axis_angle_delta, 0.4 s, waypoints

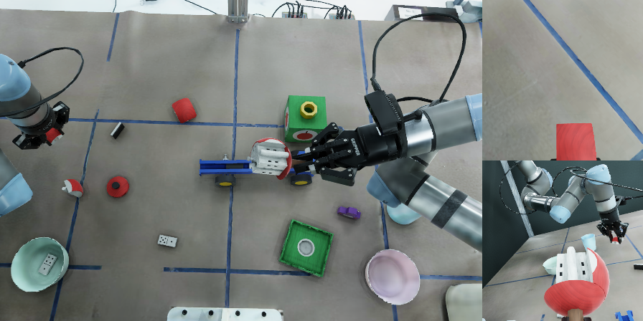R 396 -135 255, -19 93 -31, 96 10 -27, 16. L 514 448 88, 9 25 -96, 82 -57 -7, 34. Camera 195 -22 807, 35 0 -94, 2 -100 1

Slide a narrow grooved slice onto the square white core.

right position: 0.0 0.0 0.0; rotation: 0.22 0.17 0.96 0.1; gripper: 0.0
left position: 0.0 -10.4 3.0; rotation: -0.03 0.32 -0.95 29.0; gripper: 0.0
